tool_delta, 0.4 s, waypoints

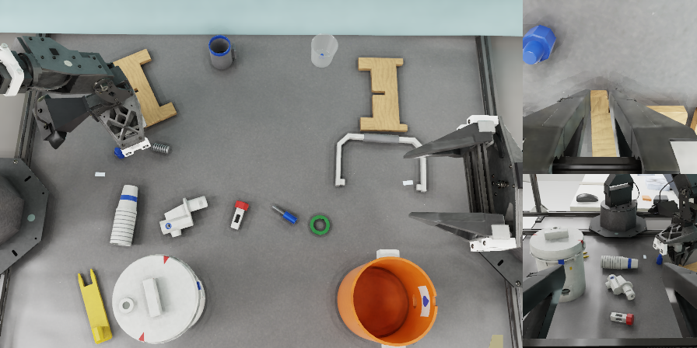R 180 518 139, -100 1 0, 0 -2 100, 65. L -238 797 322, -2 100 0, -42 -1 91, 12. Camera 810, 0 96 28, 100 0 0

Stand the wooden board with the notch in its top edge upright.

R500500500 L507519418475518541488
